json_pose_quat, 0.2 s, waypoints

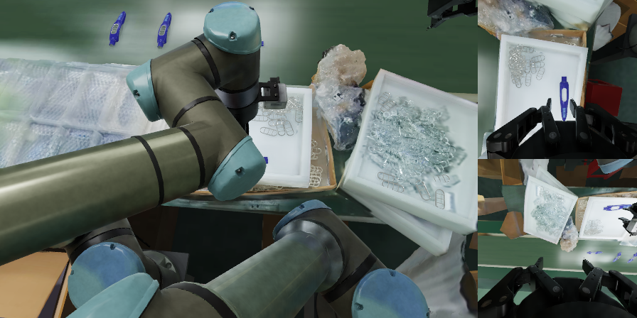R 371 -286 441, 48 -2 -88, 0 100 -2, 88. L 322 36 157, 1 0 -100, -99 -12 -1, 44. Camera -10 -23 761, 42 9 -90, 10 -99 -5
{"right": {"position": [0.371, -0.286, 0.441], "rotation": [0.250, -0.002, 0.968, -0.012], "gripper": 0.088}, "left": {"position": [0.322, 0.036, 0.157], "rotation": [0.002, -0.750, 0.661, -0.003], "gripper": 0.044}}

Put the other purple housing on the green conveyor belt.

{"left": {"position": [0.305, 0.035, 0.157], "rotation": [0.002, -0.751, 0.661, -0.002]}}
